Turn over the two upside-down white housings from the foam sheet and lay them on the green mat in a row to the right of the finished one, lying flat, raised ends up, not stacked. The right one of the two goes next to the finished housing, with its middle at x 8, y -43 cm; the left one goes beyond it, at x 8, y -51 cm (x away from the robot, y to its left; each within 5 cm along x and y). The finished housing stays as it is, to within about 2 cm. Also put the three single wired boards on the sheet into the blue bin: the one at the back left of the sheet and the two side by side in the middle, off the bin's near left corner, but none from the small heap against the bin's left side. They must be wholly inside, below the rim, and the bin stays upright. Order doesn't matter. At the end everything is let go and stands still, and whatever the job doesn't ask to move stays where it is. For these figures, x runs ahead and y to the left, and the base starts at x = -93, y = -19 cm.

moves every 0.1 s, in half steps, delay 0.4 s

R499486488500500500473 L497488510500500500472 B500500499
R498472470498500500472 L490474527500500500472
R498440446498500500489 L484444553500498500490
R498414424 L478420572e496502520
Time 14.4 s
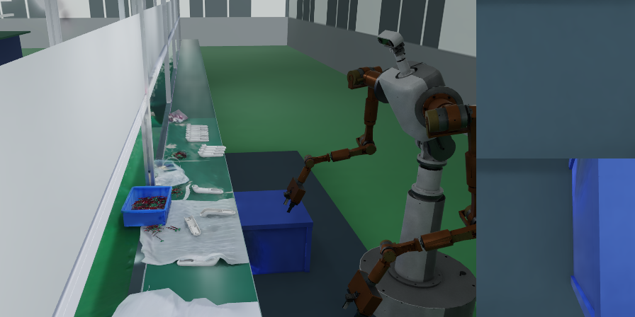C520 R566778816460592499492498600084e677691826 L601782594457590499493497600084e712687597 E500538

R495398409498500498500 L475404586502498498500e489504515
R494392405 L473398588
R492386403 L470394592500498500500
R494386403498500500500 L470394594500498498500e454516526
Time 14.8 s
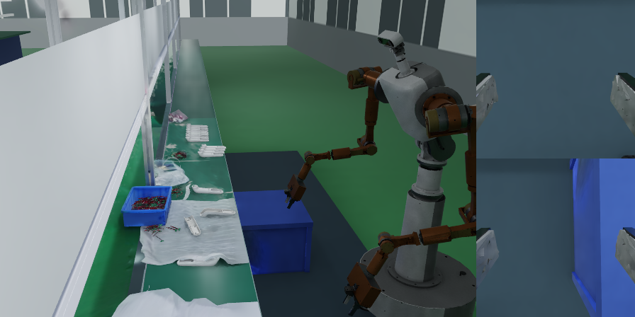C520 R566767809461592499492498600057e677691821 L599771603458591499491497600057e712687601 E500538

R494386405 L470394594e439518513
R494386405498500498500e439504455 L469394588500498500500
R494386403e425504460 L470392592
R490384407 L468390596500498500500e408514545
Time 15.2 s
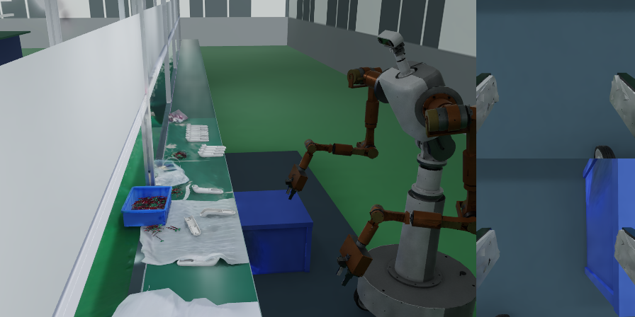C520 R565745791463593499492498600057e673692810 L595750621462592498490498599057e706689608 E500538

R492384405498498500500 L470392594e391512535
R494384403e405486436 L467390590500500500500
R492384405496500500500e392480443 L468390592502498498500
R491384409 L468388596e378484572
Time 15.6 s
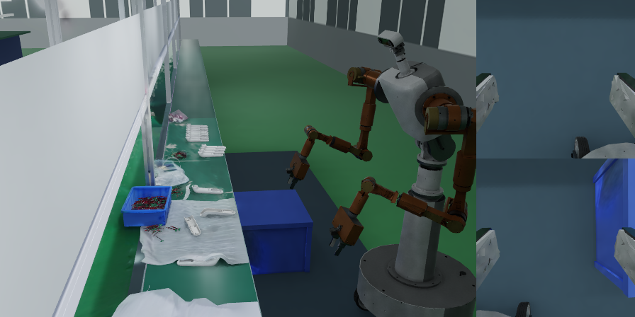C520 R564721773465594499493498600057e659692798 L591729639464593497488499599057e692691617 E500538

R493390411498500500500 L470388594502498500500e370476564
R495396413e405452432 L469388590500498500500
R495424437e421464463 L471394588
R495452461 L473400584500498500500e374450546
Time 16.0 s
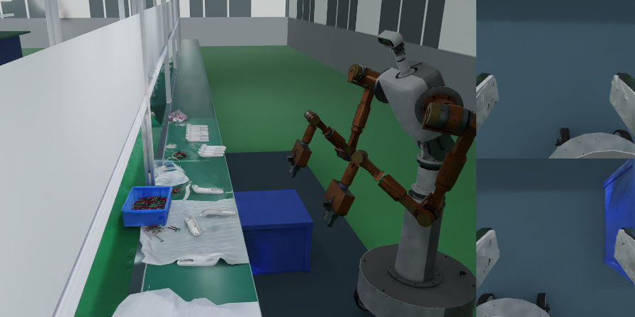C520 R563698755466594499493499600057e641688785 L586707657466594496487499599057e670690630 E500538

R500478480 L479428558e398458524
R501492490 L483450537
R502498494e487500509 L492476519
R502500496e487500509 L495488512e486494501
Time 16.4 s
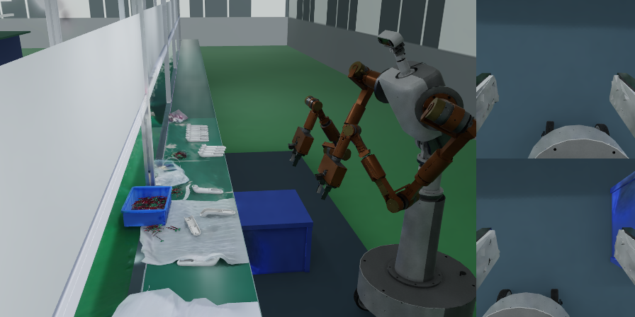C520 R562682742466594497493500600057e627682775 L582689672468595495486500599056e650685641 E500538

L498496506e490498495
L496496504
L498494506
L498494506
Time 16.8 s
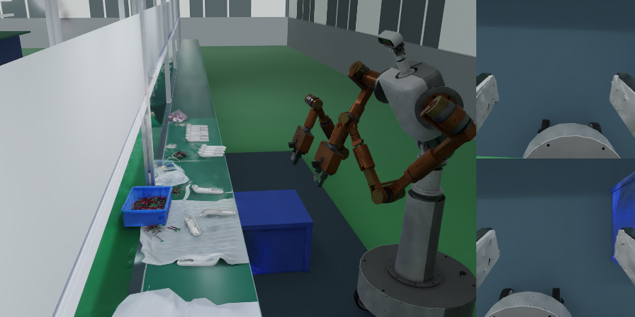C520 R562681741466594498493500600057e625680774 L580681678468595494486501599056e638679645 E500538

L498498504
hold
hold
B505500500
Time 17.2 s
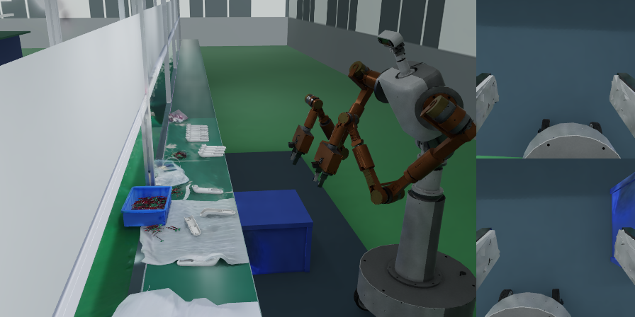C520 R562681741466594497493500600057e624680775 L579681678468594494486501599056e637679644 E500538

B510501500
B514501500
B518501500
B519501500
B519501500
B519501500
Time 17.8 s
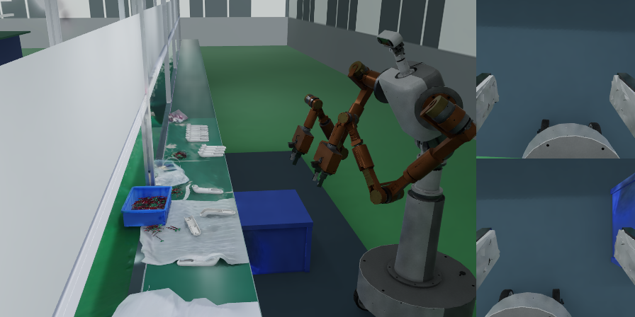C520 R561681741466594497493500600057e623681775 L578681678467594494486501599056e636679644 E500538

B519502500
B519502500
B520502499
B520502500
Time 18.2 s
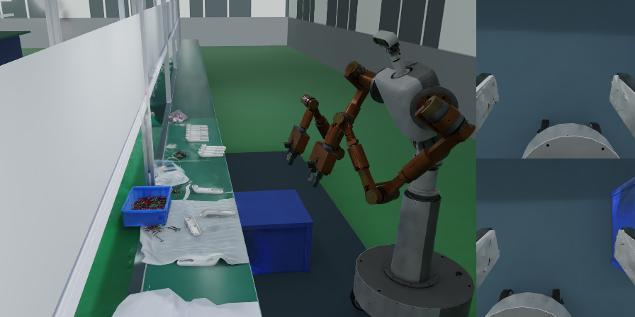C520 R556681740466594497493500600057e618681774 L573681677467594494486501599056e631679643 E500538

B520501500
B519501500
B519501500
B519502500
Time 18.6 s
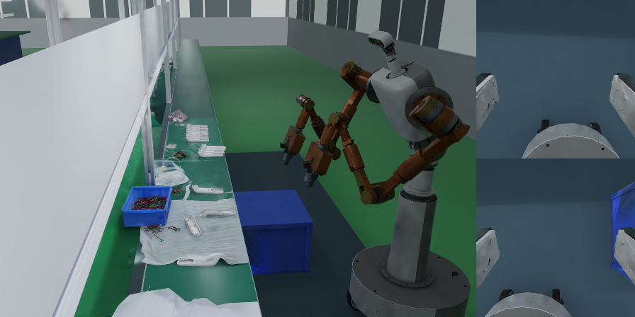C520 R551681740466594497493500600057e614681774 L569681677467594494486501599056e626679643 E500538

B519502500
B519502500
B519502500
B519501500
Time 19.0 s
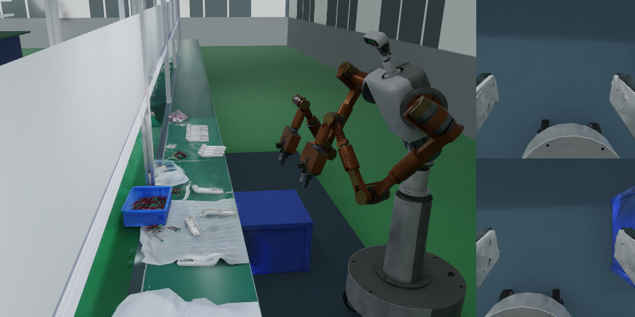C520 R546681739466594497493500600057e608681773 L563681676467594494486501599056e621679642 E500538

B520501500
B520501500
B520502500
B520502500
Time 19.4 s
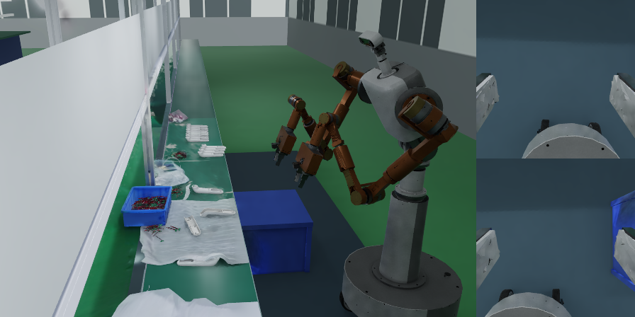C520 R541681738466594497493500600057e603681772 L558681676467594494486501599056e616679642 E500538

B519502500
B519501500
B519501500
B519501500
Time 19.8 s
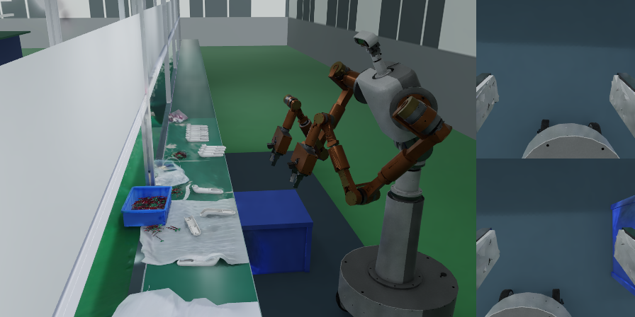C520 R536681738466594497493500600057e599681772 L554681675467594494486501599056e611679641 E500538

B519502500
B519502500
B519502500
B519502500
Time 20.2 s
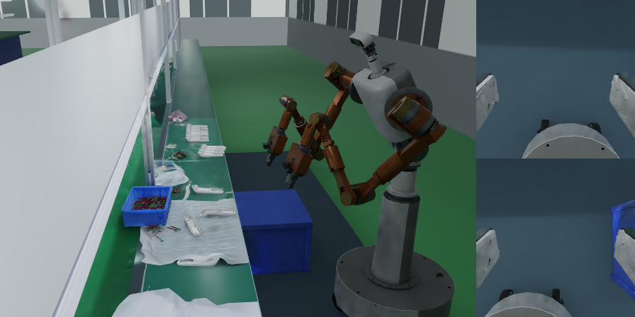C520 R531681737466594497493500600057e594681771 L549681675467594494486501599056e606679641 E500538

B520501500
B520501500
B520501500
B520501500
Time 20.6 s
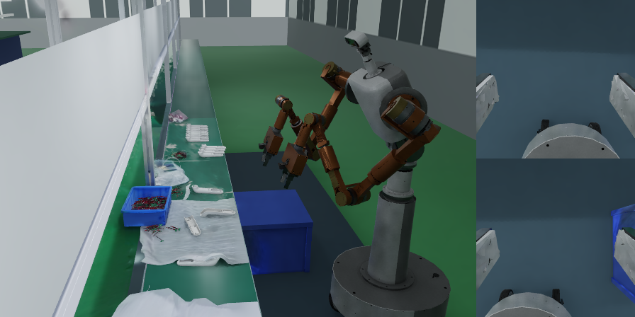C520 R526681737466594497493500600057e588681771 L543681674467594494486501599056e601679640 E500538

B519502500
B519502500
B519502500
B519502500
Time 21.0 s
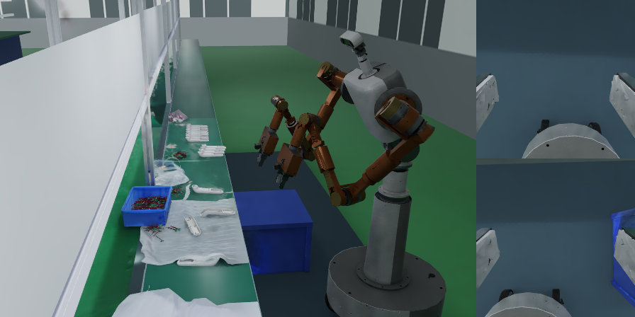C520 R521681736466594497493500600057e584681770 L539681673467594494486501599056e597679639 E500538

B519501500
B519501500
B519501500
B519502500
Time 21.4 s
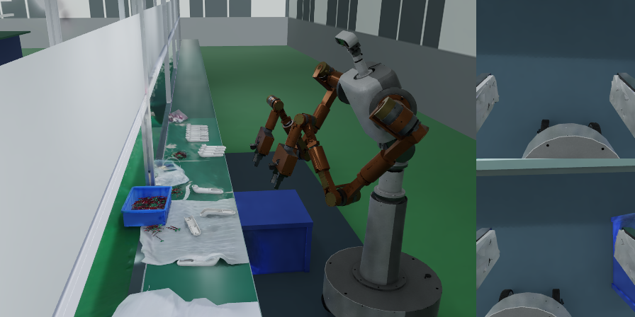C520 R516681735466594497493500600057e579681769 L534681673467594494486501599056e592679639 E500538

B520502500
B520502500
B520502500
B520501500
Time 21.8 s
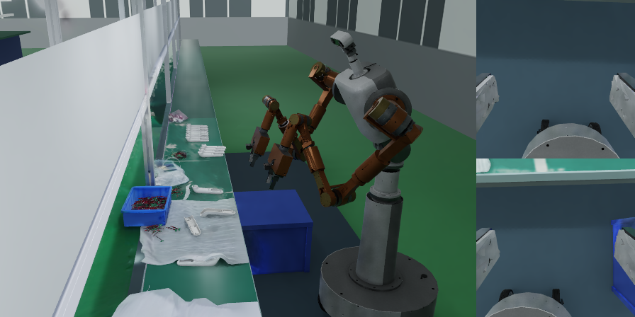C520 R511681735466594497493500600057e574681769 L529681672467594494486501599056e587679638 E500538

B519501500
B519501500
B519502500
B519502500
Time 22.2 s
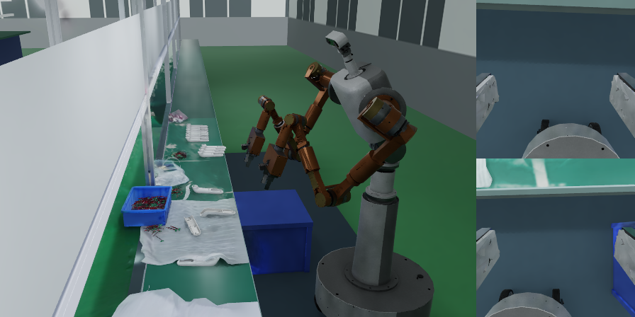C520 R506681734466594497493500600057e568681768 L523681671467594494486501599056e581679637 E500538

B519502500
B519502500
B519501500
B519501500
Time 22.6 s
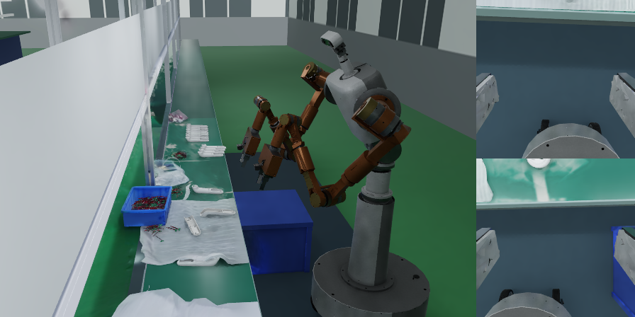C520 R501681734466594497493500600057e563681768 L518681671467594494486501599056e576679637 E500538

B520501500
B520501500
B520502500
B519502500
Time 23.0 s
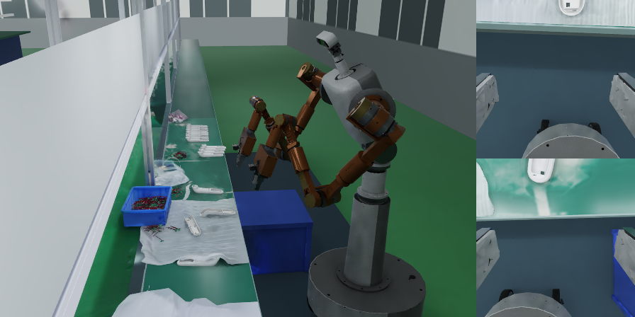C520 R496681733466594497493500600057e558681767 L513681670467594494486501599056e571679636 E500538

B519502500
B519502500
B519501500
B520501500
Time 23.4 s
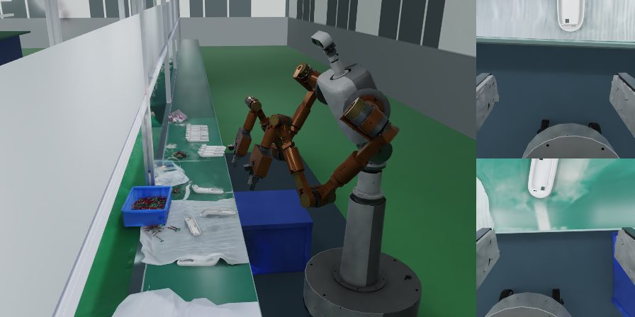C520 R491681732466594497493500600057e553681766 L508681670467594494486501599056e566679636 E500538

B520501500
B520502500
B519502500
B519502500
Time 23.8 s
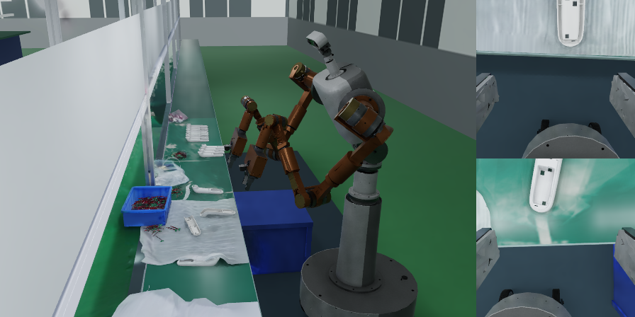C520 R487681732466594497493500600057e549681766 L504681669467594494486501599056e562679635 E500538

B519502500
B519501500
B519501500
B519501500
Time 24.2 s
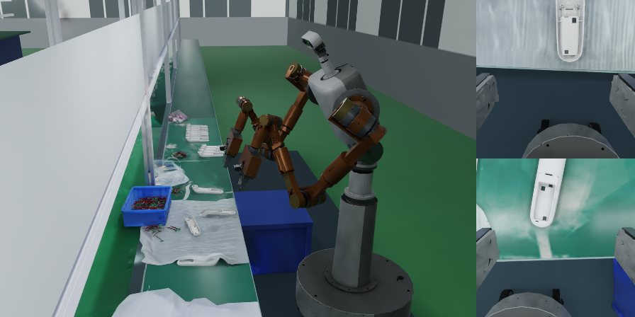C520 R481681731466594497493500600057e544681765 L499681668467594494486501599056e557679635 E500538

B519502500
B520502500
B520502499
B520502500
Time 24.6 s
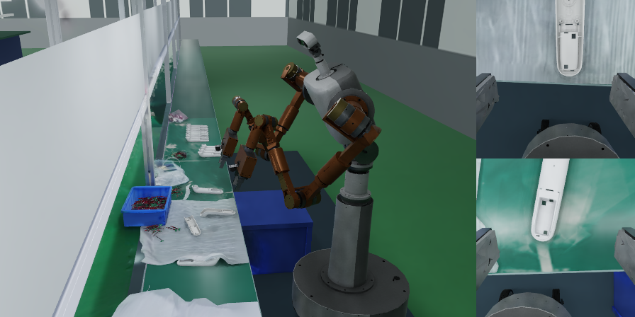C520 R477681731466594497493500600057e539681765 L494681668467594494486501599056e552679634 E500538

B519501500
B519501500
B519501500
B519502500
